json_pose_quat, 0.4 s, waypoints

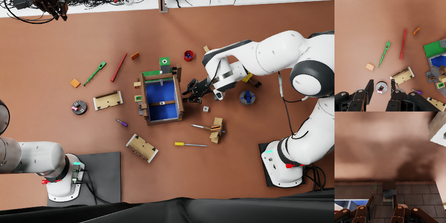R 328 -86 58, -3 72 -70, -100 -6 -1, 35. L 525 414 464, 3 -7 -100, -26 -96 6, 33. Camera -165 28 1171, 35 -1 -94, -6 -100 -1
{"right": {"position": [0.328, -0.086, 0.058], "rotation": [0.270, -0.670, 0.632, 0.280], "gripper": 0.035}, "left": {"position": [0.525, 0.414, 0.464], "rotation": [0.034, 0.991, -0.131, 0.021], "gripper": 0.033}}

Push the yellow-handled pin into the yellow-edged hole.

{"right": {"position": [0.322, -0.131, 0.092], "rotation": [0.263, -0.695, 0.613, 0.266], "gripper": 0.034}, "left": {"position": [0.486, 0.365, 0.440], "rotation": [0.053, 0.979, -0.196, 0.031], "gripper": 0.034}}
